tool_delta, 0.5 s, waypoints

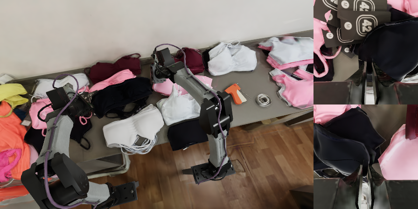R -30 683 468, -52 74 43, 85 39 35, 9. L -345 690 316, -3 75 66, 82 -36 45, 8. Camera 802, 0 90 43, 100 0 0

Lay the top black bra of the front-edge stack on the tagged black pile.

R495509519501497494491 L494497511497498502492
